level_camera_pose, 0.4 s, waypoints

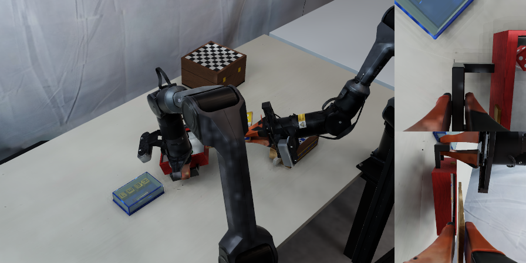R 121 736 889, -93 34 14, -33 -94 4, 4. L -34 813 839, 18 98 -2, 3 1 100, 10. Camera 870, 0 63 78, 100 0 0
R530684472407534514467406504004 L491703460518598498503501600010

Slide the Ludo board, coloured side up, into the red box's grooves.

R526686472408536513464407505000 L491703460518598498503502600000
